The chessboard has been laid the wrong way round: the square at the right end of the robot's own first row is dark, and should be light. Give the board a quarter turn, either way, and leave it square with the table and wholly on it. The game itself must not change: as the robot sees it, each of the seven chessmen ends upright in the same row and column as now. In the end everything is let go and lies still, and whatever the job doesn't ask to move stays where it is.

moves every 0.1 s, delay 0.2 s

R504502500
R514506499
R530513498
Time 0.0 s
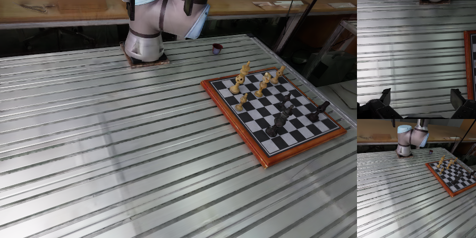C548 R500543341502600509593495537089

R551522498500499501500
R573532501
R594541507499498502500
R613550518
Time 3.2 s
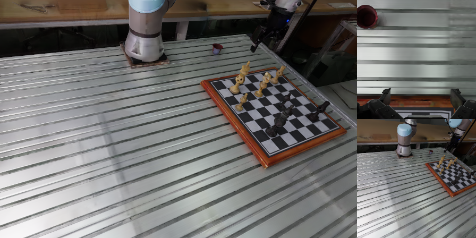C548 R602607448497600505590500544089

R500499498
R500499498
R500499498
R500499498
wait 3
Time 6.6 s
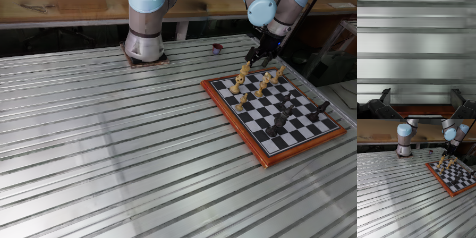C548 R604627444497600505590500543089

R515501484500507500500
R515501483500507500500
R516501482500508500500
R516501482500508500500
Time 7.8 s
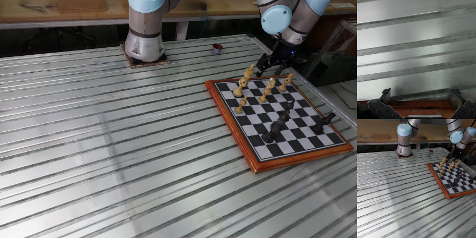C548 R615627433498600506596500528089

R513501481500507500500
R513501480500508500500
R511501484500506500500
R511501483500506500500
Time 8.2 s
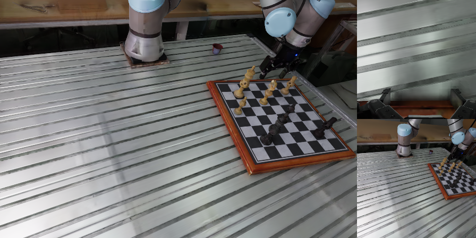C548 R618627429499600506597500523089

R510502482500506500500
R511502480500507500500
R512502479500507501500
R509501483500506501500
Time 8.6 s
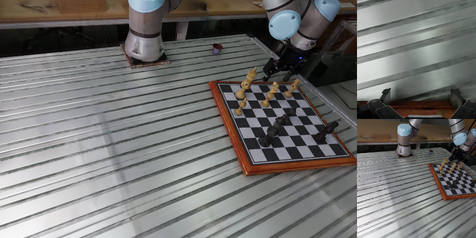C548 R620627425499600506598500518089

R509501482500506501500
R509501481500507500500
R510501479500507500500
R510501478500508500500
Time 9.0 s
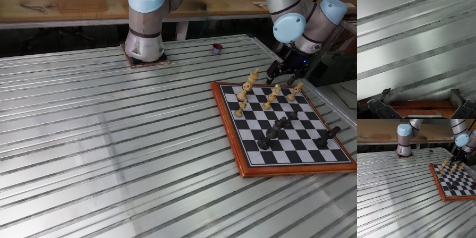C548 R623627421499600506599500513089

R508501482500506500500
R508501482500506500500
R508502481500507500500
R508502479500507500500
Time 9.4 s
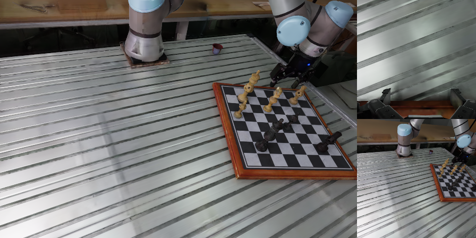C548 R626627416500600506600500507089

R509502477500508500500
R507502481500506501500
R507501481500506501500
R506501480500506501500
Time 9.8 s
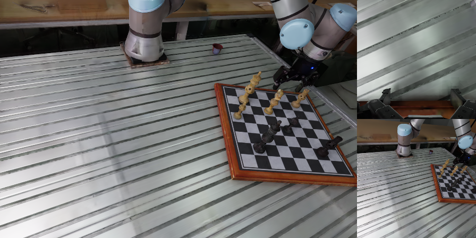C548 R628627412500600506600500501089

R507501479500507500500
R507501477500508500500
R505502481500506500500
R505502480500507500500
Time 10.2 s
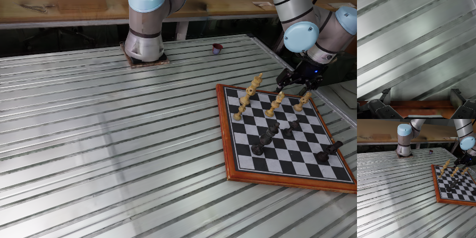C548 R629627407500600506600500496089

R505502480500507500500
R505502478500507500500
R506501476500508501500
R504501481500506501500
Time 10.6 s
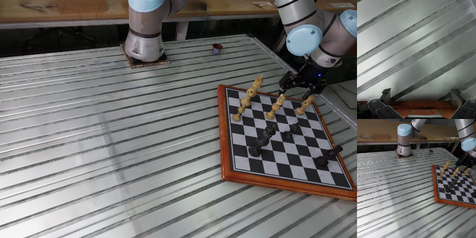C548 R631627403501600506600500490089

R504501480500506501500
R504502480500506500500
R504502478500507500500
R504502476500508500500
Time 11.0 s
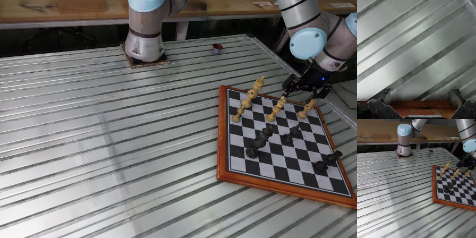C548 R632627398501600506599500485089

R503502480500506500500
R502502479500506500500
R502502479500506500500
R502501477500507501500
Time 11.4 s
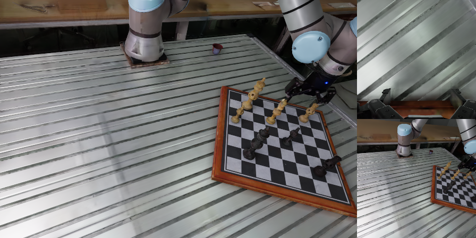C548 R634627393502600506598500480089

R502501476500508501500
R501501480500506501500
R501502479500507501500
R501502479500507500500
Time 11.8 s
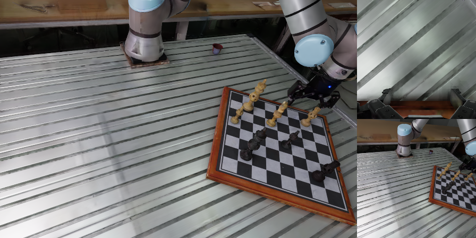C548 R634627388502600506597500474089

R501502477500507500500
R501502475500508500500
R500502480500506500500
R500502479500506500500
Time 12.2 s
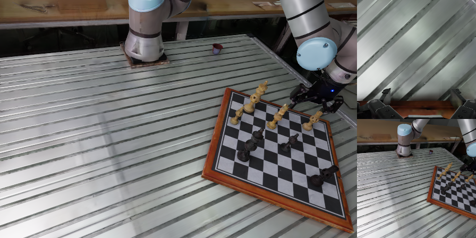C548 R635627383502600506595500469089

R499502479500506500500
R499502477500507500500
R499502476500508501500
R499502480500506501500
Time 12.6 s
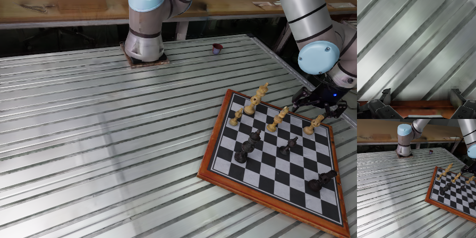C548 R635627379503600506593500464089

R498502479500506501500
R498502479500506500500
R497502477500507500500
R497502475500508500500
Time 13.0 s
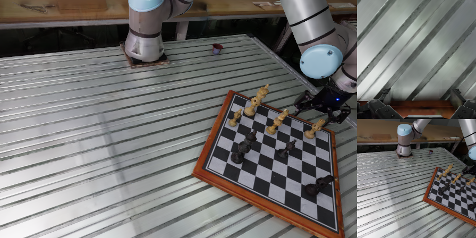C548 R635627374503600505591500459089

R497502480500507500500
R497502480500507501500
R496502479500507501500
R496502477500507501500
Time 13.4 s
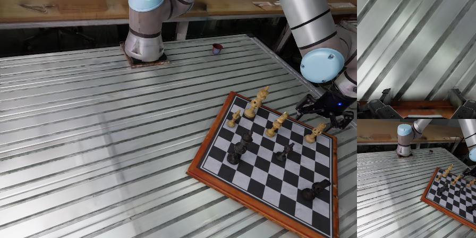C548 R635627369503600505589499454089

R496502476500507500500
R496502480500506500500
R496502480500506500500
R495502479501506500500
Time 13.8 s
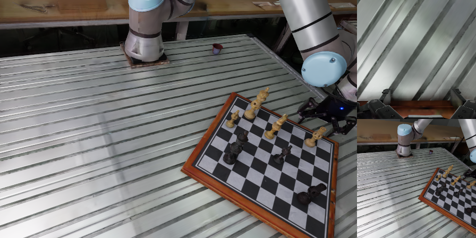C548 R634627364503600505586500449089

R494502478501507500500
R494502476501508500500
R495502480500506501500
R494502480500506501500
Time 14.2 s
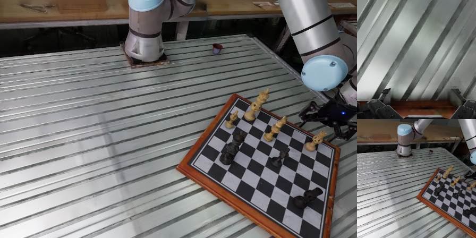C548 R634627359504600505583500445089

R493502480500506501500
R492502478500507501500
R492502476500508500500
R493502480500506500500
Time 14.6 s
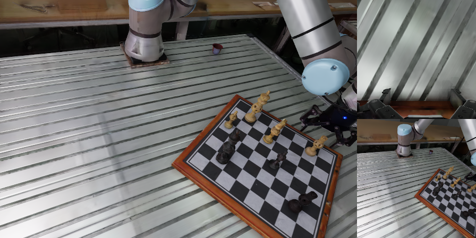C548 R633627354504600505580500440089

R493502480500507500500
R492502480500507500500
R492502478500507500500
R491502477500508501500
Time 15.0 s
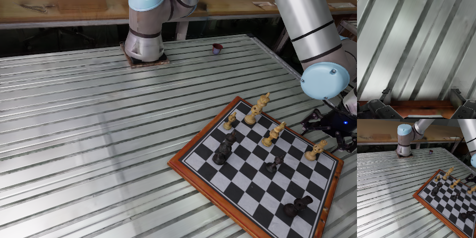C548 R631627349504600505577500436089

R492502481500506501500
R492502481500506501500
R491502481500506501500
R490502479500507500500
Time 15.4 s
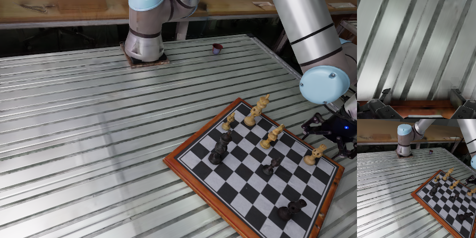C548 R630627344505600504573500432089

R489502478500508500500
R491502482500506500500
R490502481501507500500
R490502481500507500500
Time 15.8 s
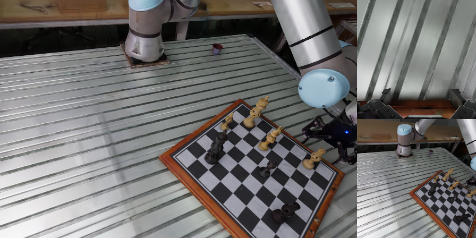C548 R628627340505600504569500428089

R489502479501507500500
R488503478500508501500
R490503482500506501500
R489503482500506501500
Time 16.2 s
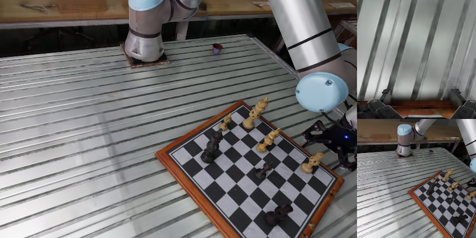C548 R626627336505600504565500424089

R488502482500506500500
R487502481500507500500
R486502479500508500500
R488502483500506500500
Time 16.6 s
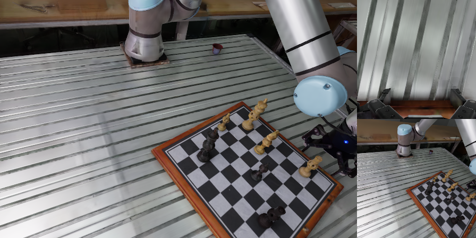C548 R624627331505600503561500421089

R488502483500506500500
R487502482501506501500
R486502481501507501500
R485502480501508501500
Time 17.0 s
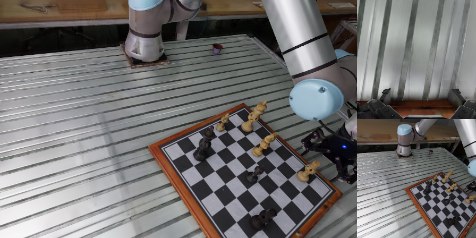C548 R621627327506600503557499418089

R487502484500506500500
R487503484500507500500
R486503483500507500500
R486503483500507500500
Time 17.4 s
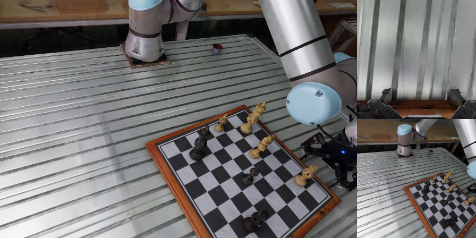C548 R618627323505600503552500414089

R485503483500507500500
R487502485500506501500
R488502486500505501500
R490502489500504501500
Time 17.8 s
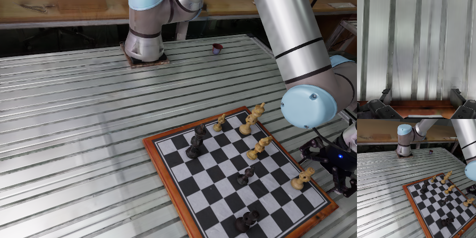C548 R615627319506600503547500412089

R491502491500503500500
R492503493
R494503495501502500500
R497501497
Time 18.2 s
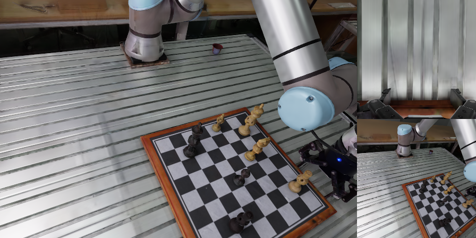C548 R613627316506600502544500410089

R501500500
R503494501
R504489502
R505484503
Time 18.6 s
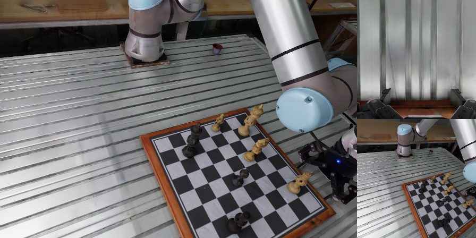C548 R613627316506600503543500410089

R505485503
R504482502499500501462
R503481502499500501462
R502479501499500501462
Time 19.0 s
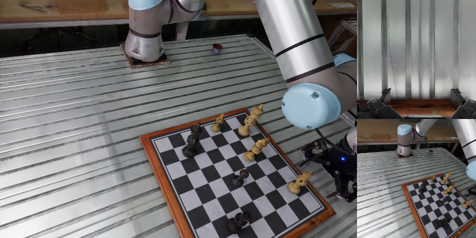C548 R613624316506600503542500409089

R501477501
R501480501499500501476
R500480501499500501491
R500479501
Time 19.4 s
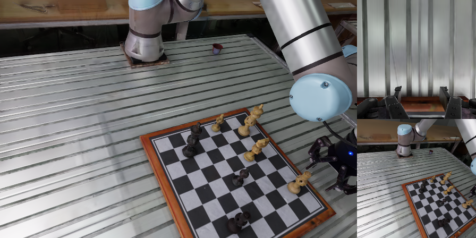C548 R614619316505600502542500409056

R500478501
R501476501500500502500
R501480500
R501479500
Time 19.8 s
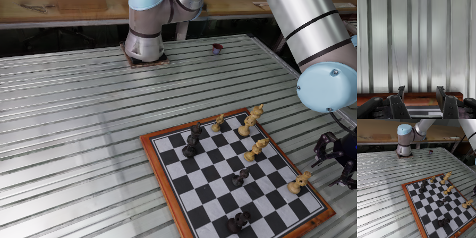C548 R614614316504600502542500409052

R501479500
R500478501499500501500
R500476501
R500480501
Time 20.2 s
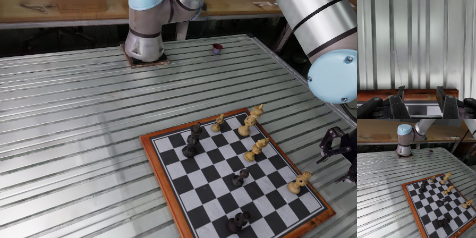C548 R614609316503600502542500409052

R501480501499500502500
R501479501
R501478501
R501476501
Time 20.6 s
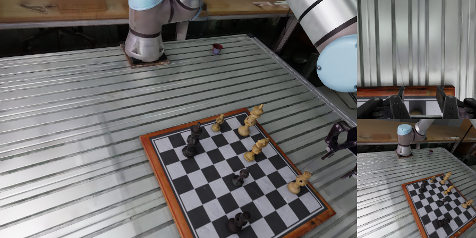C548 R614604316502600501542500409052

R500480501
R500485500
R500491500
R500495500
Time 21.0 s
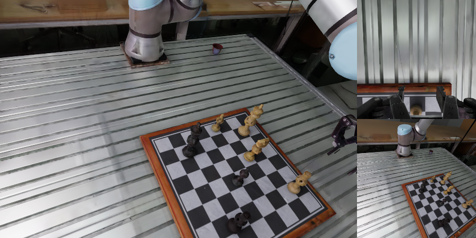C548 R614599316501600501542500409052

R500498500
hold
hold
hold
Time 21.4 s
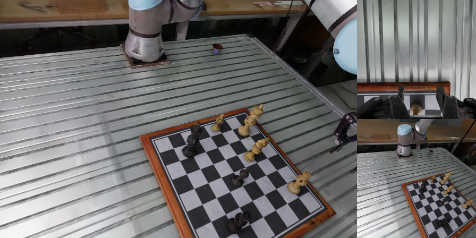C548 R614597316501600501542500409052

hold
R479501492
R439503478500500501500
R418505473
R426505476
R447504484
R469503491
R484502496
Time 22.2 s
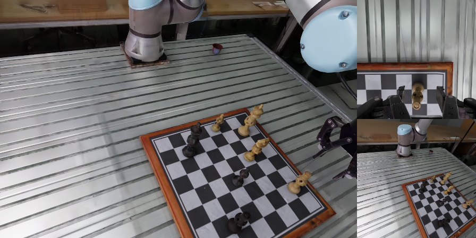C548 R599597311500600501542500409052

R492502498
R497501499
hold
hold
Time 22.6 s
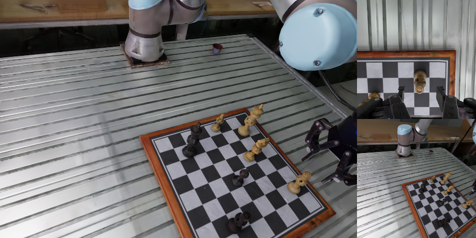C548 R593598309500600501542501409052

R503500500
R503500500
R503500500
R502500501
R501501501
hold
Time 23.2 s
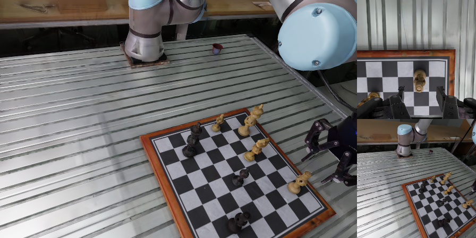C548 R593598309500600500542500409052

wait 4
R499506500
R499512500
R499518500
R500520500
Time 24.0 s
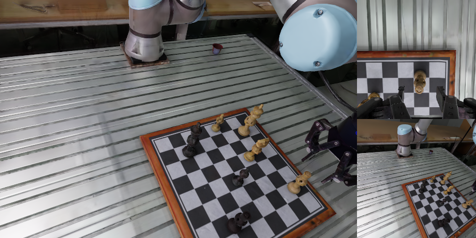C548 R593598309500600501542501409052

R500521499
R500522499
R500521499
R500517500
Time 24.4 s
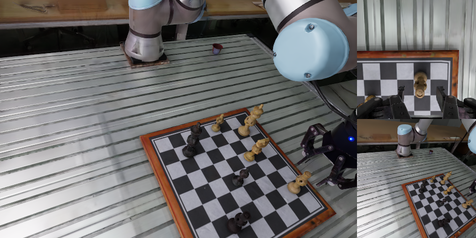C548 R593603309500600501542501409052

R500516500
R500515500
R500515500
R500514500
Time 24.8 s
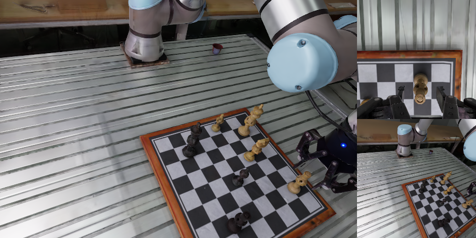C548 R593607309500600501542501409052

R500513500
R500510500499500500460
R500507500499500500460
R500504500500500500460
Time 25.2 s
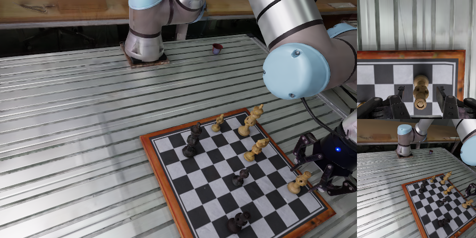C548 R593610309500600501542501409052

hold
R500501500500500500462
R500500500500500500474
R500500500500500500474
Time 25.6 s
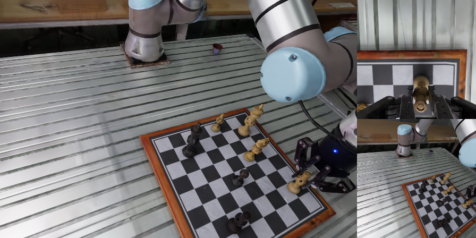C548 R593612309500600500542500409025

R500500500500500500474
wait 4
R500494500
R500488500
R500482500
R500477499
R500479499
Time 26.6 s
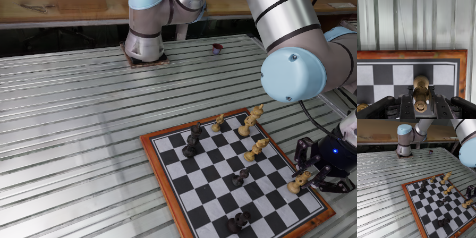C548 R593611310500600501542501409025

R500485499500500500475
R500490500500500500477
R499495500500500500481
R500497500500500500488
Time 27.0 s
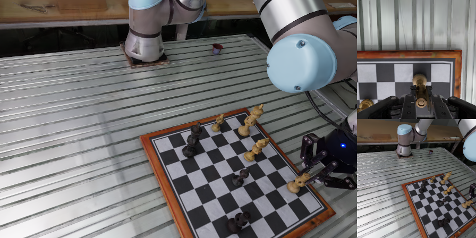C548 R593607309500600500542500409015

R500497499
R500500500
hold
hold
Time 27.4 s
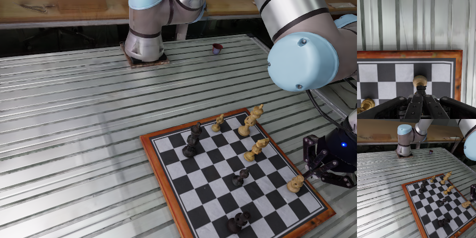C548 R593606309500600501542501409000

hold
R502500502
R505499502
R508498503
R510497504
R511497504
R511497505
R511498505
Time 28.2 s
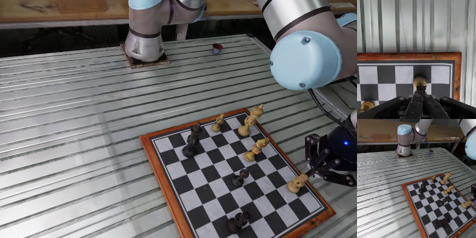C548 R595606310500600500542500409000

R511498505
R509497504500500500540
R506495503500500500540
R504494502500500500540
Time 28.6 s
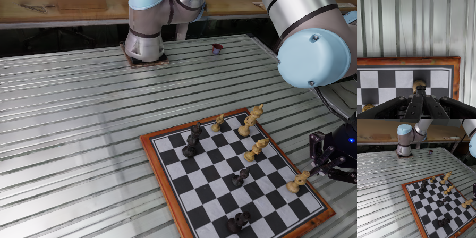C548 R597605311500600500542500409000

R503492501500500500540
R501491500500500500538
R499490499500500500523
R497491498500500500512
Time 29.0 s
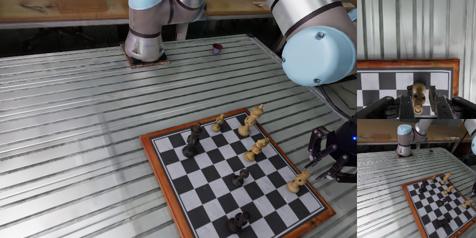C548 R598604312500600500542500409034

R495491498500500500512
R494492497
R494494497
R494496497
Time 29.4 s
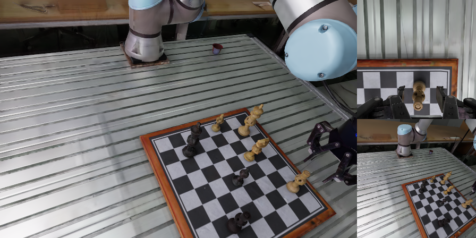C548 R598602312500600500542500409051

R495497497
R495498498
R496499498
R496499498
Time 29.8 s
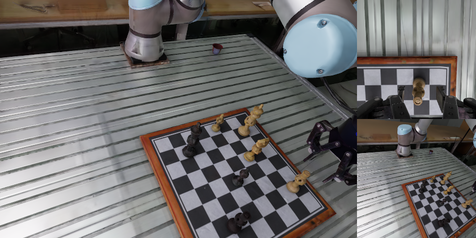C548 R597600311500600500542500409051

R496499498
R496499499
R496499499
R496499499
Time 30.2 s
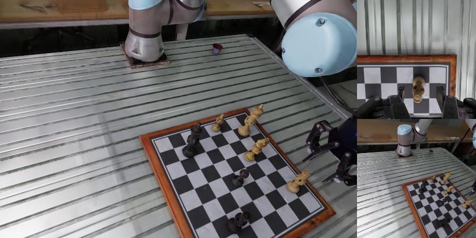C548 R596600310500600500542500409051

R496499499
R495499498
R496499499
R497500499
